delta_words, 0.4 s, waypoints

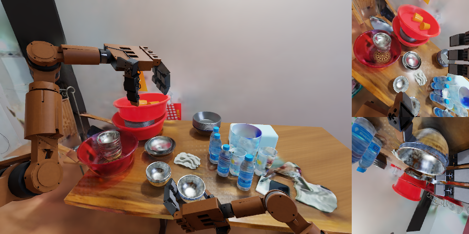R 75 601 485, 20 2 98, 87 45 -19, 79, tips -130 -41 141, -190 -138 125, -160 -163 127, -132 -186 116. L -139 209 599, -31 95 2, 9 0 100, 114, tips -131 41 142, -207 170 113, -182 200 110, -153 225 98. Base. Camera 657, -1 45 89, 100 2 0

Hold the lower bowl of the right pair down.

R left 1 down 2 near 2 tipaway 0 close 1i500500500m500500500 L right 38 down 128 away 14 tipnear 3 ccw 6 tipright 4 close 1t500500500i500500500m500500500r500500500 B500500500
